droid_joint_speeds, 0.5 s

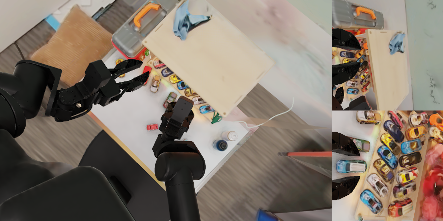R joints -9 -8 60 -77 -42 28 -39, 314 71 25, 51 20 -84, 36 -93 -1, 44. L joints 47 63 -20 -137 41 -3 43, 278 219 268, 83 -12 -55, -13 -99 2, 27. Camera 208 26 1097, 6 7 -100, 74 -67 -1

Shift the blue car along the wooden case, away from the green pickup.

[-0.05, -0.01, 0.07, 0.05, -0.06, -0.06, -0.02, 0.58, 0.00, 0.00, 0.00, 0.00, 0.00, 0.00, 0.00, 0.74]
